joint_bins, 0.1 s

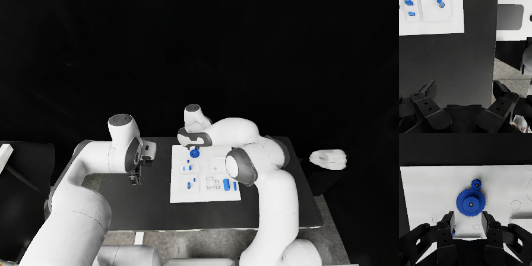R joints 8 40 17 -93 -16 131 -13, 635 20 86, 1 -1 -100, 2 -100 1, 42. L joints 0 -40 -1 -153 0 112 45, 331 247 307, -2 1 -100, -100 1 2, 85. Camera -111 21 1093, 65 -3 -76, -2 -100 2

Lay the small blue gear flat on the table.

128 133 127 136 128 125 125 124 128 128 128 128 128 128 128 255
